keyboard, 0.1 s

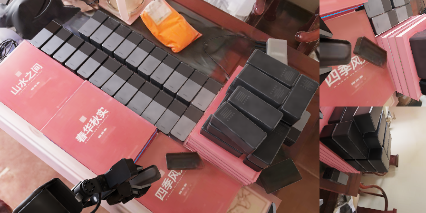R 314 754 71, 13 28 95, 99 0 -13, 107. L -51 890 148, 63 71 30, 44 -1 -90, 46. Camera 994, 0 92 38, 100 0 0

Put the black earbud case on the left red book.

L> a20 r5 w17 q1 x46
